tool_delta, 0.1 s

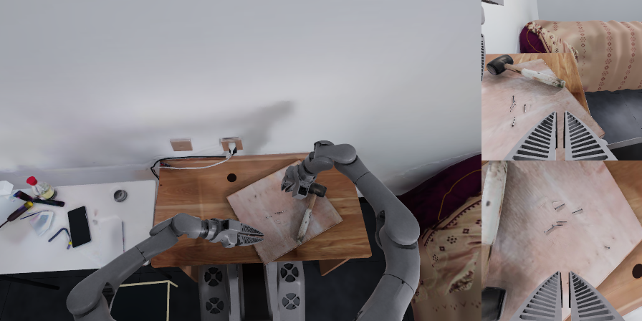R 176 1216 514, -26 96 7, -94 -26 20, 11. L 64 1211 308, 84 54 1, 2 0 -100, 10. Camera 1302, -1 88 47, 100 1 0

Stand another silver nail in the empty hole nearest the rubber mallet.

R521498500495515524501 L500500500500500500501
